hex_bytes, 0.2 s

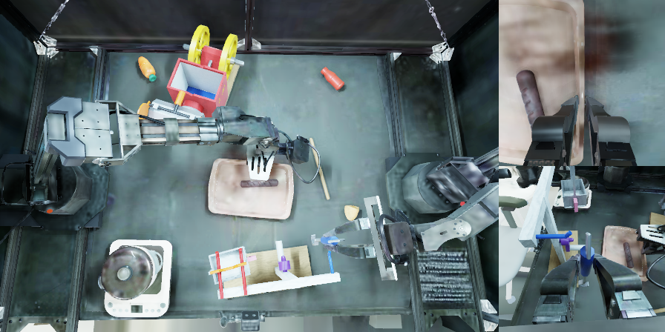R 183 635 -6, -89 44 -10, -13 -3 99, 14. L 48 817 200, 2 100 -6, 9 6 99, 5. Camera 850, 4 97 22, 100 -4 0

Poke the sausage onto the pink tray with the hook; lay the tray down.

8307F786F800800800FFF7FD800811800800800FFF
